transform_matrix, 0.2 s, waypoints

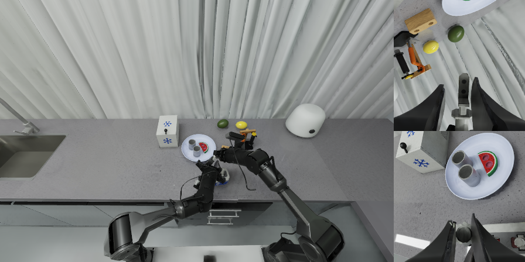R 335 -64 242, 58 45 -68, 11 -87 -48, 13. L 324 -39 200, 91 -26 -32, 39 79 47, 25. Camera -64 31 822, 69 0 -73, -2 -100 -2
right matrix: 0.805 0.113 0.582 0.335 -0.205 -0.868 0.453 -0.064 0.557 -0.484 -0.675 0.242; gripper: 0.013
left matrix: -0.136 0.392 0.910 0.324 0.552 0.792 -0.259 -0.039 -0.822 0.467 -0.325 0.200; gripper: 0.025

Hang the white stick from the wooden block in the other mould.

right matrix: 0.804 0.113 0.584 0.335 -0.206 -0.868 0.452 -0.064 0.558 -0.484 -0.675 0.242; gripper: 0.000
left matrix: -0.163 0.364 0.917 0.302 0.546 0.807 -0.223 -0.008 -0.822 0.465 -0.330 0.208; gripper: 0.030
